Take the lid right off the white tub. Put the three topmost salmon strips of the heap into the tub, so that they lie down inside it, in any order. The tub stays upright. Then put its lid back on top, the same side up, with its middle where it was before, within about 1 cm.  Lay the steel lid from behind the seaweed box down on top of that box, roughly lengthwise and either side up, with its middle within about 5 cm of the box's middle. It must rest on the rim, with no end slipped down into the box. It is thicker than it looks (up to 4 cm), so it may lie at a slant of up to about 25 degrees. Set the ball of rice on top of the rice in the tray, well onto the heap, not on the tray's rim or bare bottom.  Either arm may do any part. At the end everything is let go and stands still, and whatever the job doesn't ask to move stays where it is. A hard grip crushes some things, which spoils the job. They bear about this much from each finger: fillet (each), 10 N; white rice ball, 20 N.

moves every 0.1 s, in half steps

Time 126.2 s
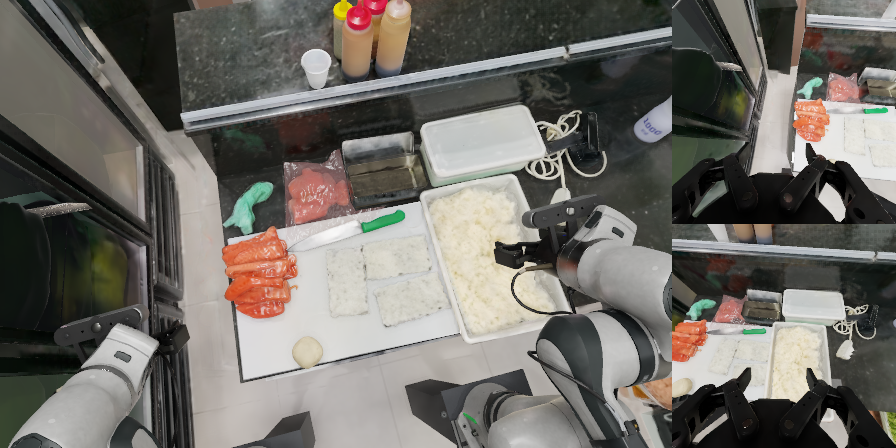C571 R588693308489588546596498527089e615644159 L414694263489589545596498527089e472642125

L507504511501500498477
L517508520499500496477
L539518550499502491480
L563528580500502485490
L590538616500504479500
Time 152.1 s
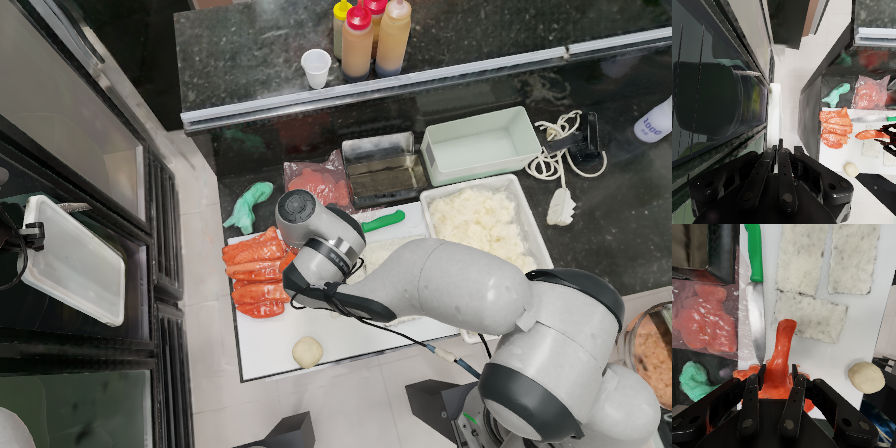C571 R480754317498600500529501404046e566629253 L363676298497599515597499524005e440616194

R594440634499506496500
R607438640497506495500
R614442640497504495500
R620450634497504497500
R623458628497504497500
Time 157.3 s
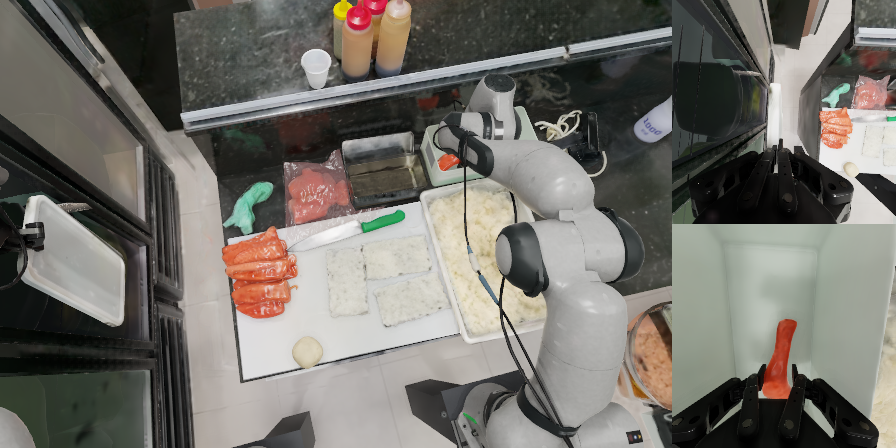C571 R592781398502600497522496402046e593660292 L363676298497599515597499524005e440616194

R493524517507500504500
R492516519507500504500
R491512516505500504510
R491510516505500504510
R491510514505500504506
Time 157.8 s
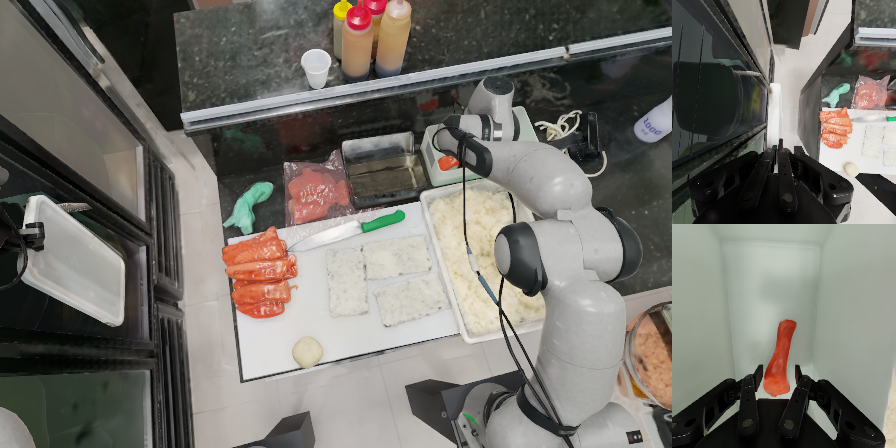C571 R592782398502600498522497402056e593661292 L363676298497599515597499524005e440616194

R491510514505500504500
R494510513
R495510509
R498506508
R498504506
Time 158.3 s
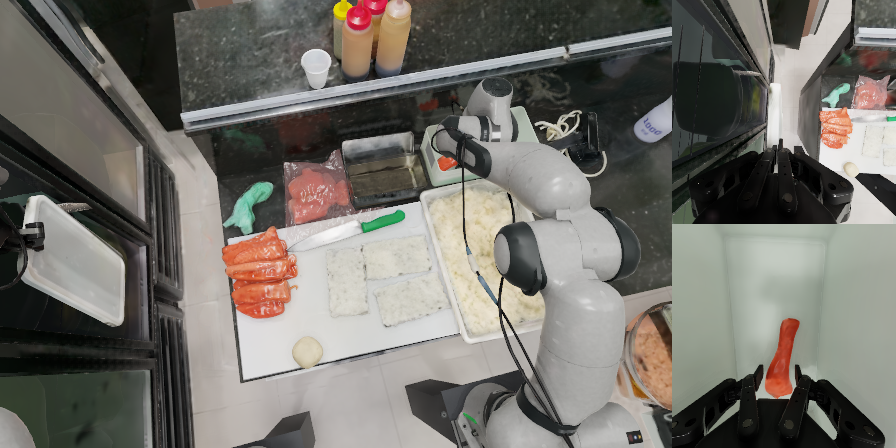C571 R591783399501600499522499402056e593662293 L363676298497599515597499524005e440616194

R499502504
hold
hold
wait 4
R501484498
R501472498
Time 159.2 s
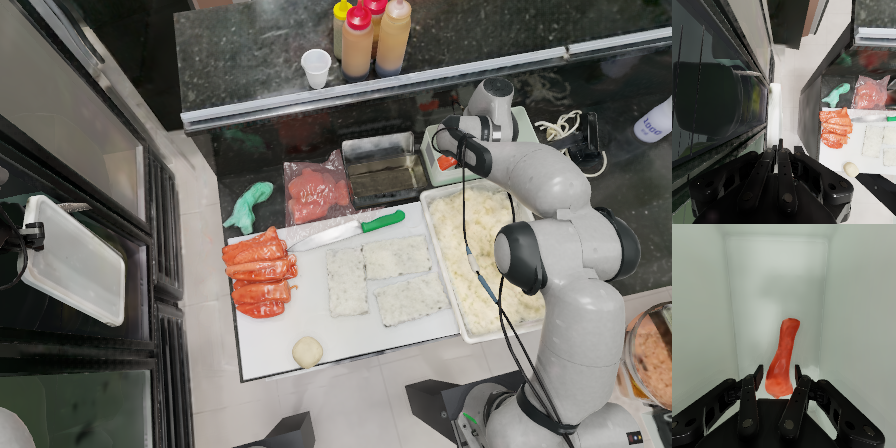C571 R591783400500600500521500402056e593662293 L363676298497599515597499524005e440616194

R501432498
R500394494
R502346488
R502312480
R499306470494500500500
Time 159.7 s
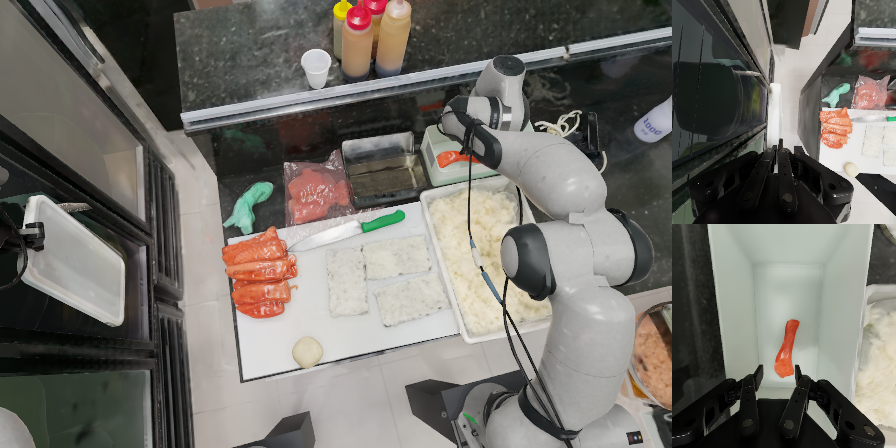C571 R590764404499600503521503402056e593655289 L363676298497599515597499524005e440616194

R495314461494500498500
R465360443492500498485
R437402426492500498485
R396448405492502498489
R367476383493504496500
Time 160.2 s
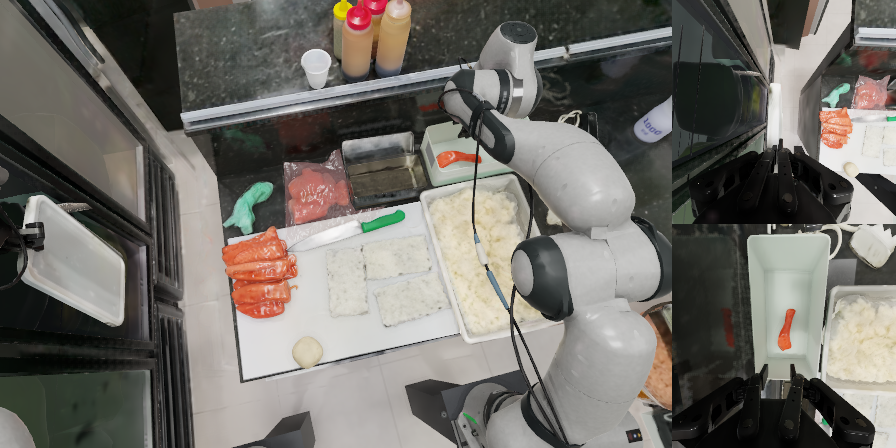C571 R579741399498600502523503403040e591644281 L363676298497599515597499524005e440616194

R354488369493504496500
R354488364495504494500
R360486364498504493500
R368484367499504491500
R371486370500504492500
